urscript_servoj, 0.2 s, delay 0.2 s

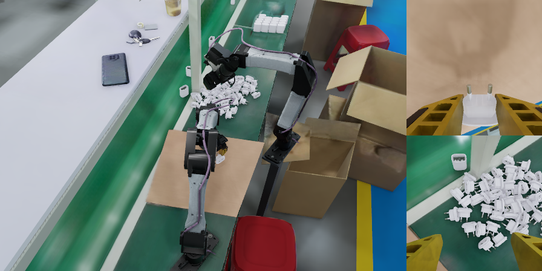R joints 13 84 77 -54 20 21, 358 -283 213, 53 -22 -82, -26 -96 10, 71. L joints -59 125 100 -67 14 -41, 176 -60 49, -23 -9 -97, -28 -95 15, 31. Camera -261 598 1102, 40 -51 -76, -79 -61 0
servoj([0.2227, 1.4617, 1.3469, -0.9388, 0.3417, 0.3642]) # right
rq_move(64) # right
servoj([-1.0309, 2.1804, 1.7382, -1.1725, 0.2450, -0.7168]) # left
rq_move(170) # left

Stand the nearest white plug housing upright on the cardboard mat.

servoj([0.3859, 1.9977, 1.5686, -0.7345, 0.8412, 0.9648]) # right
rq_move(90) # right
servoj([-0.9004, 1.7901, 1.2327, -0.5795, 0.2479, -0.3243]) # left
rq_move(183) # left
